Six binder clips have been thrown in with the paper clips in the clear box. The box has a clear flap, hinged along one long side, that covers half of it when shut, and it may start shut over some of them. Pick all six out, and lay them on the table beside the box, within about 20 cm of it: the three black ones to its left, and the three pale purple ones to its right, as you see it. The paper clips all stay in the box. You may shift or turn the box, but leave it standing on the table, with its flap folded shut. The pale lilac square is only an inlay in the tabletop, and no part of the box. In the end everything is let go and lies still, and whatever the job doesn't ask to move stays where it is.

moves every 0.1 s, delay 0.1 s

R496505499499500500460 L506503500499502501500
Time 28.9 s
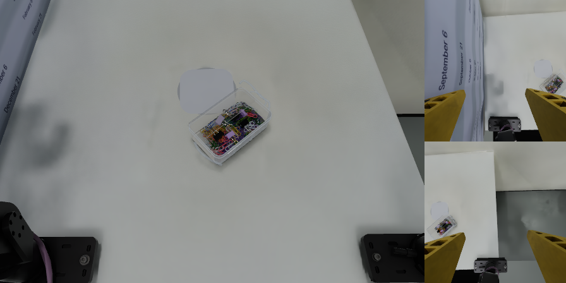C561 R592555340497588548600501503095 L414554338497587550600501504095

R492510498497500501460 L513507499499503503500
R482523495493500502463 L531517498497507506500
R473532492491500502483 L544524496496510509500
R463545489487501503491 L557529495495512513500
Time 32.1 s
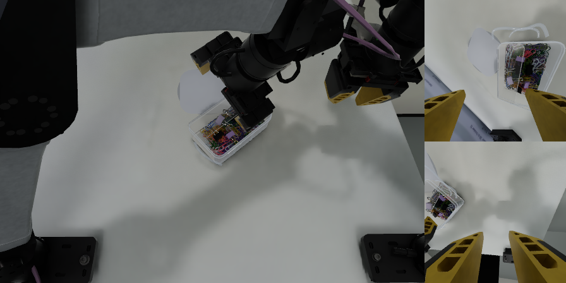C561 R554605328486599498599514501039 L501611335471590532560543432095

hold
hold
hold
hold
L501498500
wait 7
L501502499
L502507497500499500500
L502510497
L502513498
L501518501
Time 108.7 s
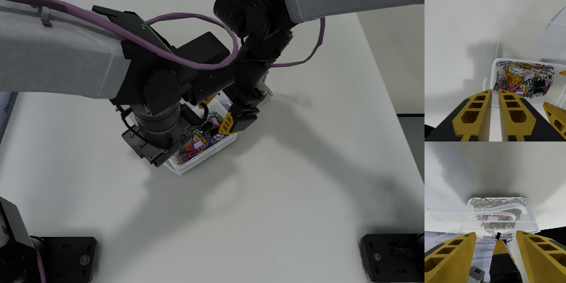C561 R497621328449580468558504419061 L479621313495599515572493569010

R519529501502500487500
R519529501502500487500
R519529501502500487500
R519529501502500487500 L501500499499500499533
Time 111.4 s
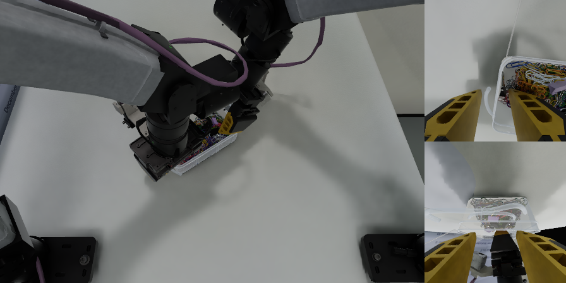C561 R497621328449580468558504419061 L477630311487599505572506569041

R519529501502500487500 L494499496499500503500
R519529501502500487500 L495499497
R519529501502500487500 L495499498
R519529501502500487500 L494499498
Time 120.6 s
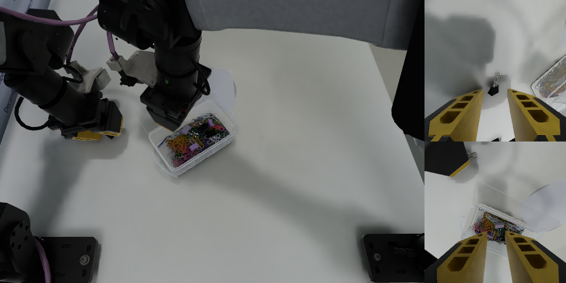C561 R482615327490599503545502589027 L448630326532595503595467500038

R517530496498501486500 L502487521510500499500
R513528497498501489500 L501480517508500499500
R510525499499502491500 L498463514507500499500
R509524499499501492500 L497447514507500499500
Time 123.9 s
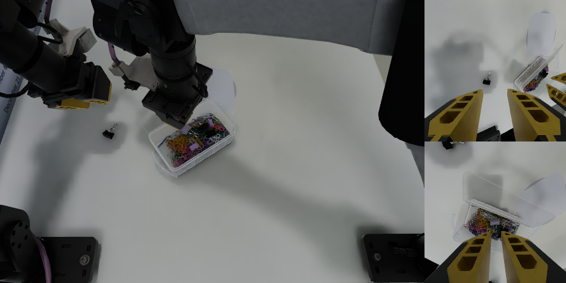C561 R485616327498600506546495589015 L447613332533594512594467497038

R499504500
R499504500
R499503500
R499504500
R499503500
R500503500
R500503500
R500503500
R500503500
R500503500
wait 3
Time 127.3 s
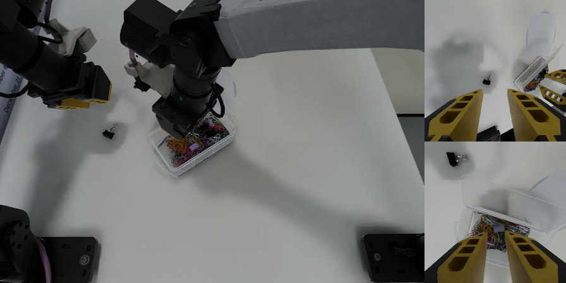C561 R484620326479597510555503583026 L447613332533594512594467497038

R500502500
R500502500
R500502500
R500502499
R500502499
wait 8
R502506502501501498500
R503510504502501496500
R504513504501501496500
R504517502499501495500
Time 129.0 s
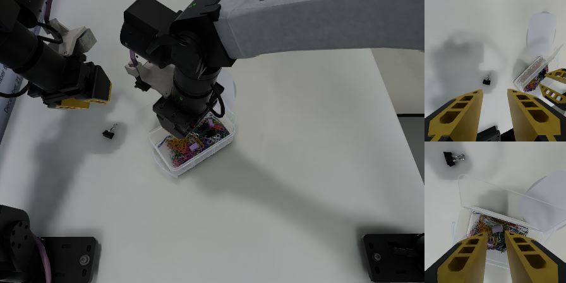C561 R485620326481597511556501583026 L447613332533594512594467497038

R503517501498500496500
R502516499498500496500
R502513499498500497500
R501511499
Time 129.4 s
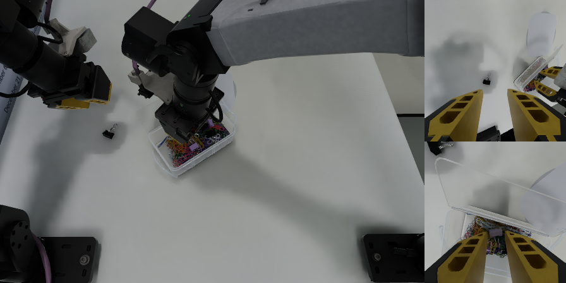C561 R486624326484598510556500583026 L447613332533594512594467497038

R501508499
R500507499
R501507499499500498491
R501507499499500498491
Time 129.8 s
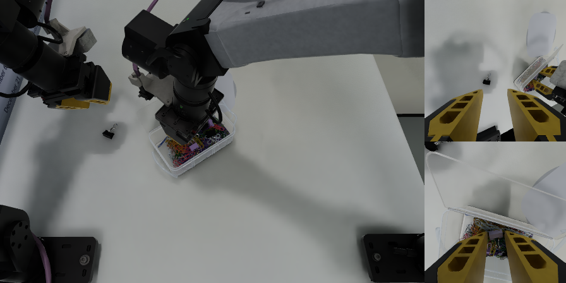C561 R486625326485598510556500583024 L447613332533594512594467497038

R501507499499500498492
R501506500
R501505500499500498495
R501504500499500499495
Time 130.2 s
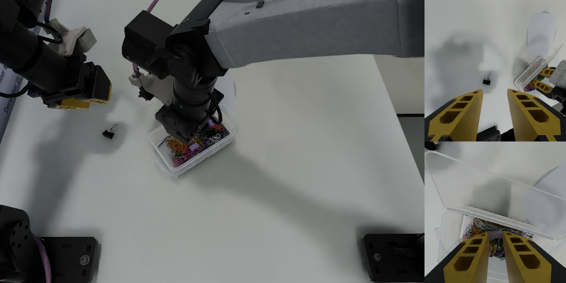C561 R486625326485598510556500583019 L447613332533594512594467497038

R500498500500500500505
R499493501501500502500
R497483501503500504500
R496473502504500506500
R496469503504500507500
R496465504505500508500
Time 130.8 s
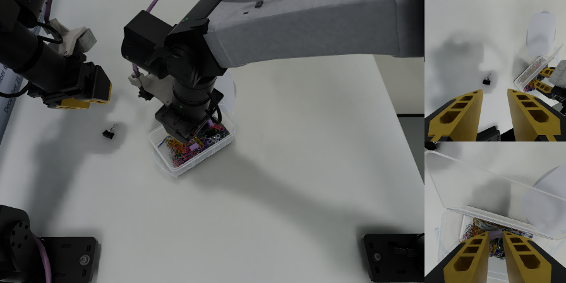C561 R486625326485598510556500583019 L447613332533594512594467497038

R496467503505500508500
R496471502504500507500
R497476502503500505500
R498479501503500505500
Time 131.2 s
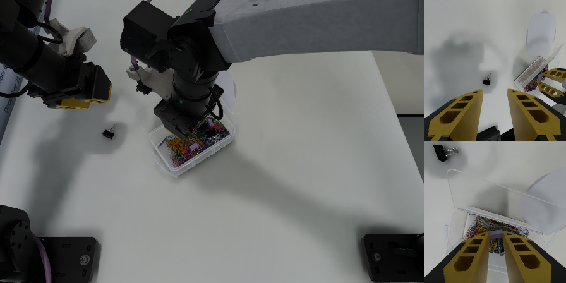C561 R485622327482598512556500583019 L447613332533594512594467497038

R498479501503500505500
R498479501503500505500
R497481502503500504500
R497487502502500503500
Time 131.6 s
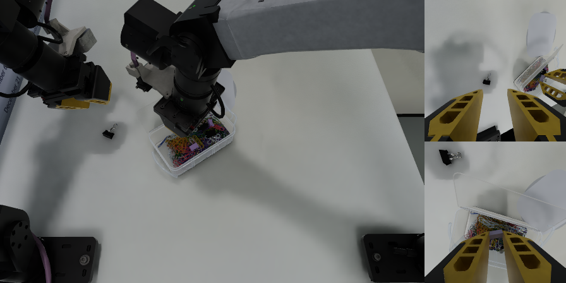C561 R485619327480597513556500583019 L447613332533594512594467497038

R499495501
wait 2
R505497502499504500500
R511495503497507500500
R530489506493518500500 L506499499500499500500
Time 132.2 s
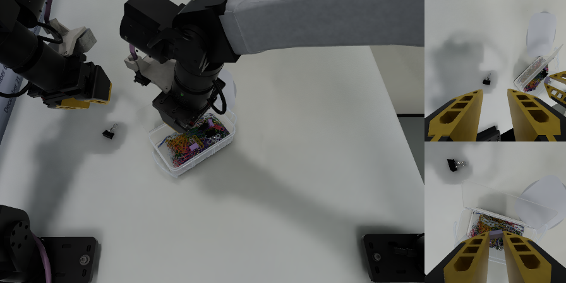C561 R485617327479597514557501582019 L447613332533594512594467497038

R548485510489528500500 L511497498499497500500
R568488512484539499500 L527494495498492501500
R578493511481546499500 L541490493496487502500
R583504508478550499500 L557488492495481502490
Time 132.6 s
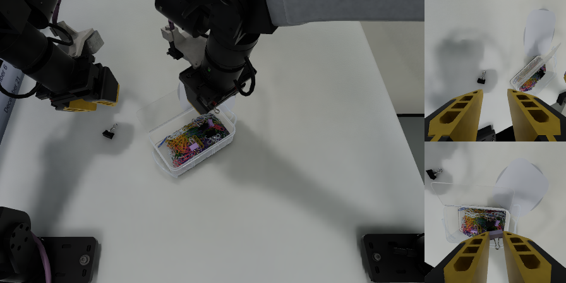C561 R499611333482597514577506563019 L452613330533594510594467500038

R584512505476551499500 L565488493495474503490
R569528501478543500500 L569495494494469504494
R554540499482535500500 L569503495492466504500
R528549493487520501500 L564512498492464505500
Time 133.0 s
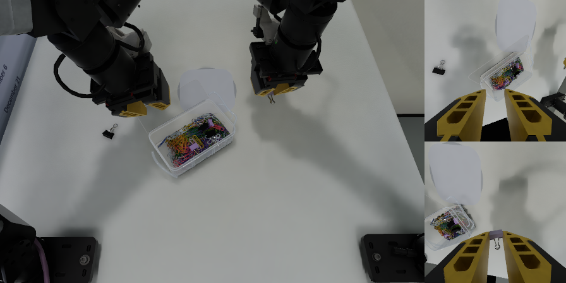C561 R526615338488599504598511516019 L476609325530595508594469514029

R507551494493510502500 L560515499492463505500
R495543497496504503500 L547520502495468507500
R494537499497502502500 L535523503496474509500
R495524499497502502500 L515525505498482510500
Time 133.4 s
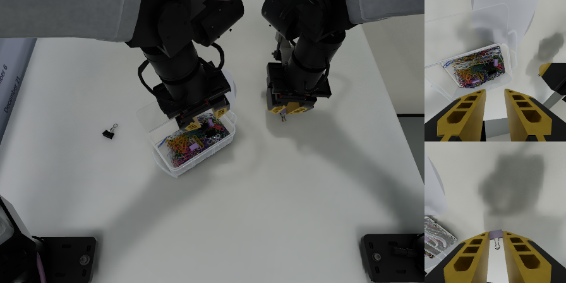C561 R532627337489599499599511503019 L497614323523597505588477541029

R496516498497501502500 L502524505499488510500
R498513495496501501500 L495516504500493507500
R499513493495501500500 L495509503501496505500
R501513491494501499500 L496504503502497504500
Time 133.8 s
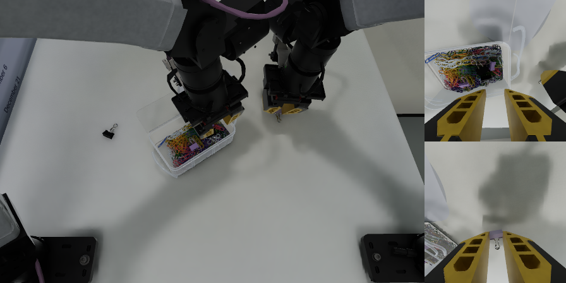C561 R530629339486599502599514503019 L501619324516599505584484551029

R501513491494501499500 L497504503502498504500
R501511492495500499500 L497504502502499503500
R501507494496500500500 L496505501501499503500
R500503497 L496505500501500503500
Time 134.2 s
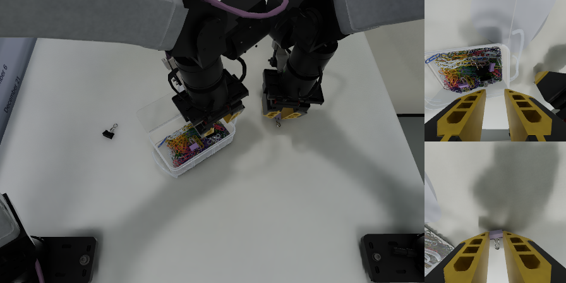C561 R531631338487599499599513501019 L501619325516599506584484552029

R500503497 L496505500
R500503497 L497504499
R500503497 L498502499
R500503498 L498502499
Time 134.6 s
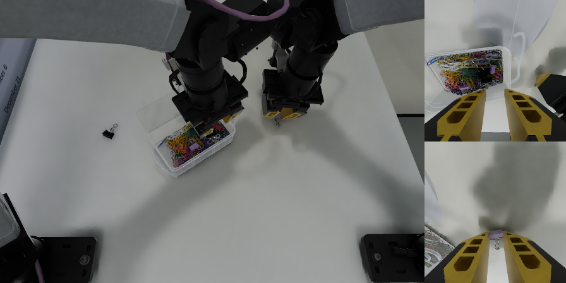C561 R530631338486599498599514501019 L500620325514599507584485552029

R501503498 L498502498
R501502498 L499502498
R501502498 L499502498
R501503498 L499501499
R501502499
R501502498
R501502498
R501502498499500499519 L496505498498499503500
R501502499499500499519 L492508497498499505500
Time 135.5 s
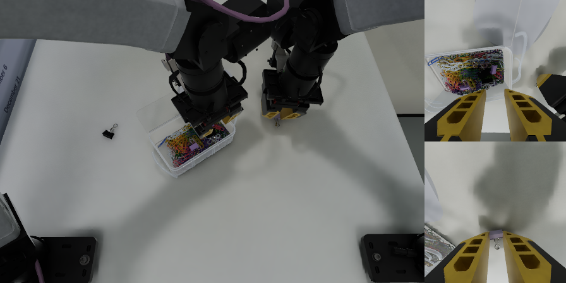C561 R530631337486599498599514501022 L500620325513599507584485552029

R501500500500500499512 L492511497497499506500
R503499500 L493511497497500505500
R505491500 L494511498497500505500
R506483501 L495510498498500504500
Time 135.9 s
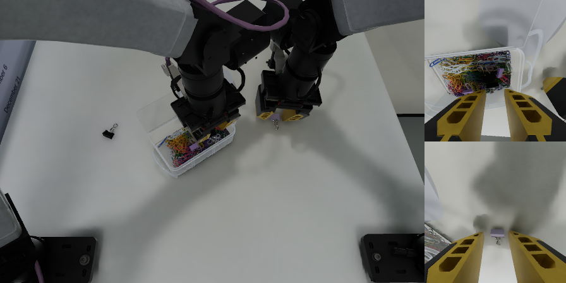C561 R529632337484599496599516501037 L498624324508600504585491553029

R508463501 L496508499498500503500
R509443502 L496506499499499503500
R506437507505500500500 L497503500
R506439508506500501500 L498501500
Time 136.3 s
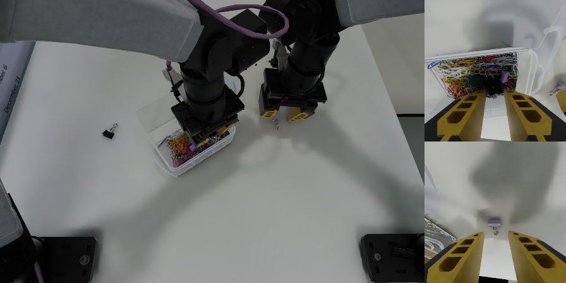C561 R531626335487599492599513501037 L497627323505600502585494553029

R507458505505499500500 L498500500500500501490
R507474503503499499500 L498501500500500501490
R506481503504499499500 L498501500500500501491
R504482506505499500500 L500500501500500500495
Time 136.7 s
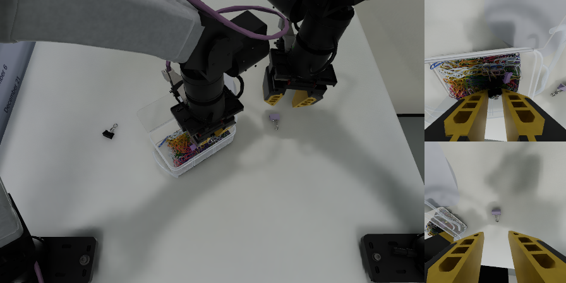C561 R531618335487599493599513500037 L497627323505600501585495553020

R503482508506499500500 L500499501500500500495
R502482509506499501500 L500499501500500500495
R501482508506499501500 L500493503502500498505
R501486507505500501500 L500488505503500497500
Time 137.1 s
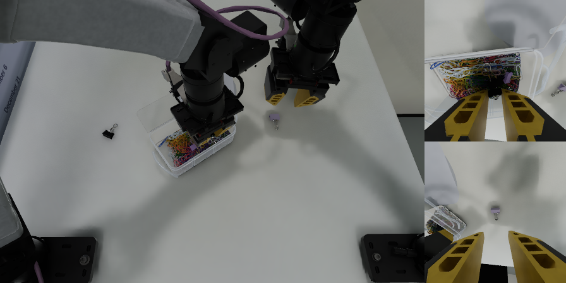C561 R532616336487599493599513501037 L497627323505600501585495553020

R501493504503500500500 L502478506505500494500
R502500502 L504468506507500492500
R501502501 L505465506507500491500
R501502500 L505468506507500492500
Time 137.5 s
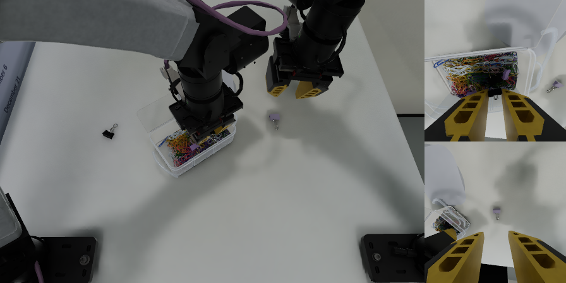C561 R532613337486599497599514502037 L497624323508600504585492553020

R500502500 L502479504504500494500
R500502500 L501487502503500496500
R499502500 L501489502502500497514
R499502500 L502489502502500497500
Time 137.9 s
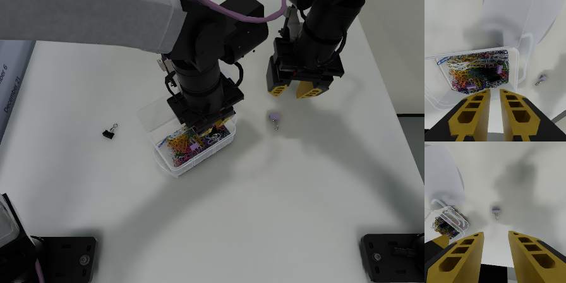C561 R532613337486599497599514501037 L498620324511599507584487552018

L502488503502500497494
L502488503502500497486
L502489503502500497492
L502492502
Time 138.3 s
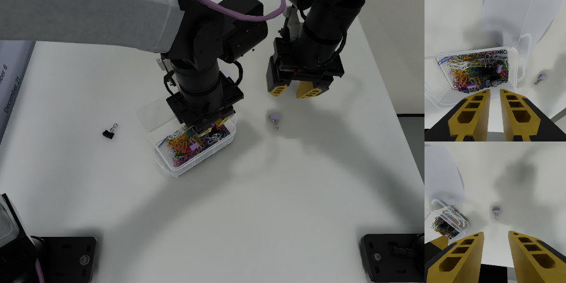C561 R532613337486599497599514501037 L498619324512599508584486552015

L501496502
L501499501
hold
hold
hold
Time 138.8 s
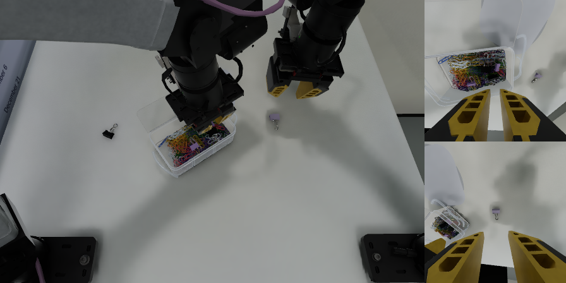C561 R532613337486599497599514501037 L498617324513599509584484552015

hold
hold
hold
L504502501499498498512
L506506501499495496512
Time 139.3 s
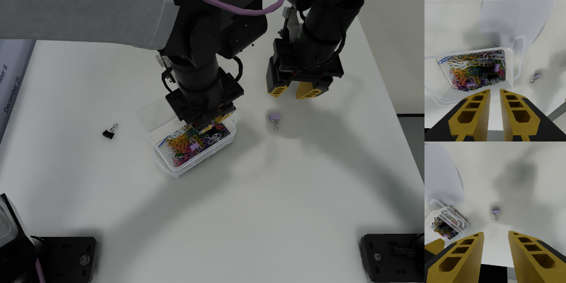C561 R532613337486599496599514501037 L498617324513599509584484552017

L508508501498493494507
L510511500498491493500
L505514500499492497500
L499515500499494501500
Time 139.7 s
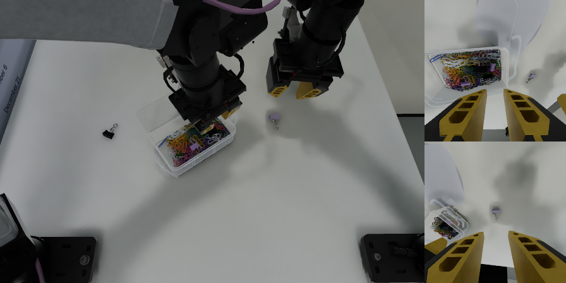C561 R532613337486599496599514501037 L500617325518598510580480556026

L497513500499496502500
L496513499499497502500
L496513498499498503500
L496513498499498503500
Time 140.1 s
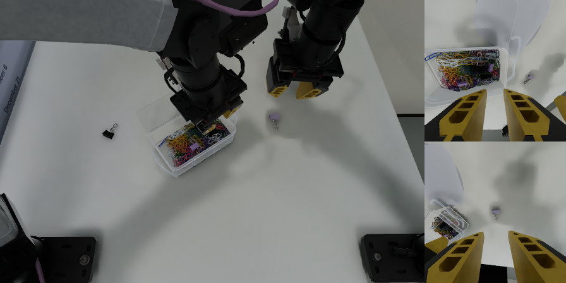C561 R532613337486599496599514501037 L501617326519598510579479558026

L495514498499498503500
L495514498499498503500
L495512498499498503500
L497508498
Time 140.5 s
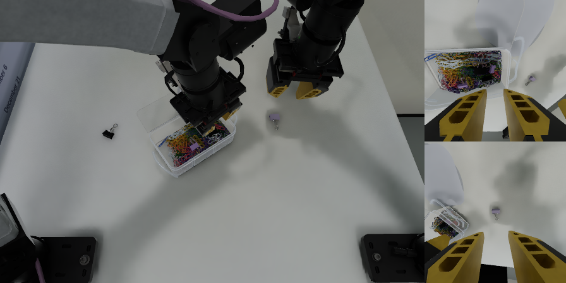C561 R532613337486599496599514501037 L500619326517598510578480559026

L499503499
hold
hold
hold
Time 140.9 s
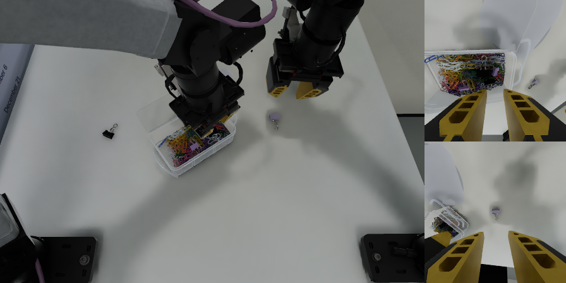C561 R532613337486599496599514501037 L499621326516598510578481560026

hold
L499503501500500501500
L498507503501500503500
L497511502500500504500
L497512501499500504500
L497511500498500503500
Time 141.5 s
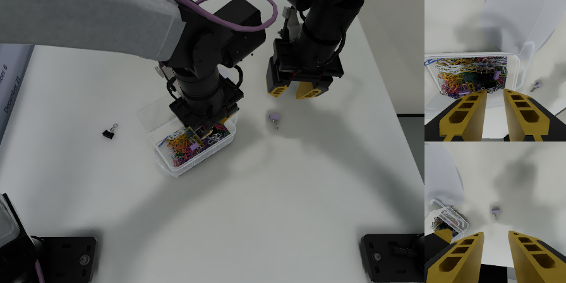C561 R532613337486599496599514501037 L499623326513599510578483560026

L498510499498500503500
L498512498498500503500
L498514498497501504500
L497514498497500504500
L497514498497500504500
L496514497497500503500
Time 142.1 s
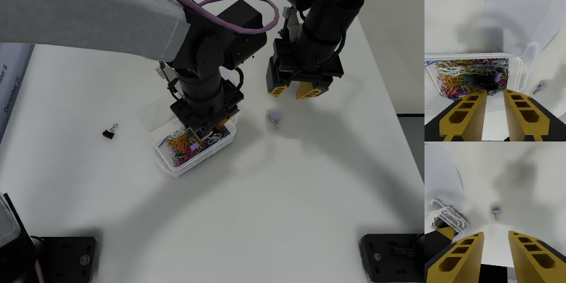C561 R532613337486599496599514501037 L499624326512599510578485561026

L496514497497500503500
L497514497497501503500
L497514497497501503500
L497514497497501503500
L497514497497501503500
L499506498499500501500
L501498499501500499500
L499497498500501500506
L497497498500501500506
L496498498
L496499497499500501500
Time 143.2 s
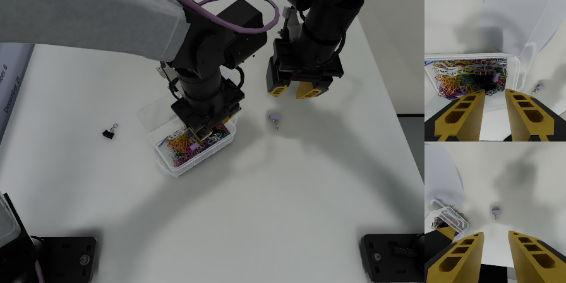C561 R532613337486599496599514501037 L499624327513599510578483561032

L495504496498500502500
L495508495497501504500
L494511494496501504500
L493514494496501505500
L493514494496500505500
L493514494496501505500
L493514494496501505500
L493514494496501505500
L493514494496500505500
L493514494496500505500
L493514494496501505500
L493514494496501505500
L495504496498501503500
L497494498500500500500
L497493498
L497493498
L498493497
L498493497
L497493498
L497493498
L497493498
L498494498
L500494500
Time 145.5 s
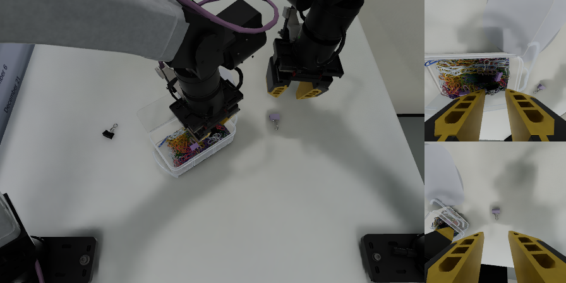C561 R532613337486599496599514501037 L498623326512599509578485561032

L502495501
L502497502
L502498502
L502499502
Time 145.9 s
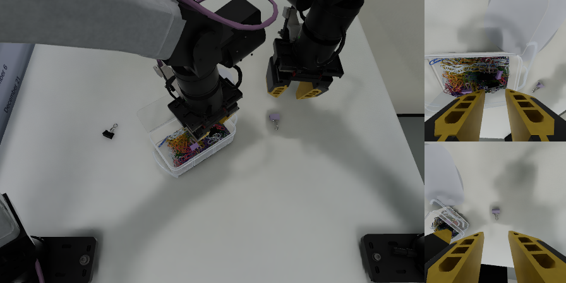C561 R532613337486599496599514501037 L498622326512599510578484561032

L502499501
L502499501
L502499502
L502499502
L502499502
L502499501
L502499501
L502499501
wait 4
L499505499499501501500
L498510498498501502500
L498513497497500502500
L497517496496500503500
L496519495496501504500
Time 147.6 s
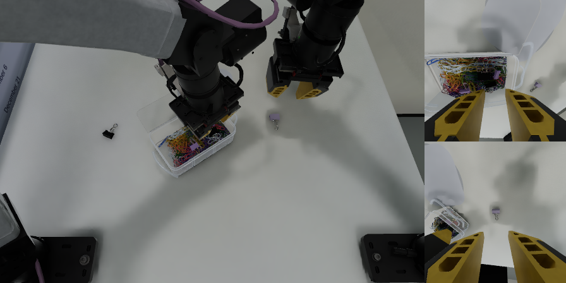C561 R532613337486599496599514501037 L499622326513599510578483561032

L495520494495501505500
L495516494496501504500
L495514495496500504500
L496512495497500503489
